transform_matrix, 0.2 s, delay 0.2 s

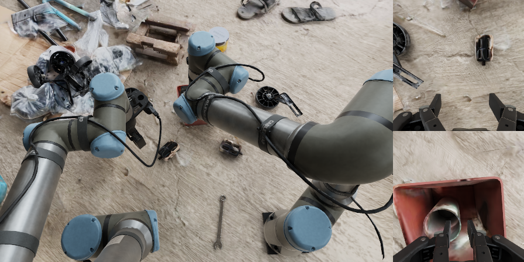R 471 -32 124, 0 0 -100, 0 -100 0, 30. L 315 204 163, 0 0 -100, -75 -66 0, 80. Camera -41 -8 999, 41 -1 -91, -3 -100 -1
right matrix: 1.000 0.004 0.004 0.471 0.004 -1.000 -0.003 -0.032 0.004 0.003 -1.000 0.124; gripper: 0.030
left matrix: 0.660 -0.751 -0.004 0.315 -0.751 -0.660 0.001 0.204 -0.003 0.003 -1.000 0.163; gripper: 0.080

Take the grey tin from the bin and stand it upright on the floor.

right matrix: 1.000 0.003 0.001 0.471 0.003 -1.000 -0.005 -0.032 0.001 0.005 -1.000 0.103
left matrix: 0.660 -0.751 -0.004 0.315 -0.751 -0.660 0.001 0.204 -0.003 0.002 -1.000 0.163
